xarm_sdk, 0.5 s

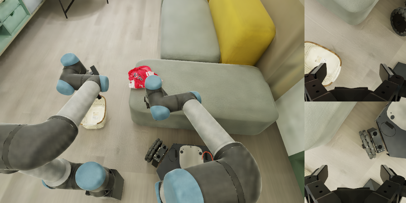R 365 -4 569, 2 -1 -100, -81 -59 0, 85. L 466 344 584, 5 -21 -98, -81 -58 8, 85. Camera -110 -14 1433, 54 2 -84, 7 -100 3
right.set_servo_cartesian([365.3, -4.1, 568.9, -179.8, -1.2, -53.7])
right.set_gripper_position(849)
left.set_servo_cartesian([466.5, 344.1, 584.0, 175.0, -11.3, -53.7])
left.set_gripper_position(850)

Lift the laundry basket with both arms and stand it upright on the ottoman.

right.set_servo_cartesian([387.6, 167.6, 467.4, -178.6, -3.6, -62.8])
left.set_servo_cartesian([555.8, 416.4, 478.6, 171.4, -19.1, -60.3])
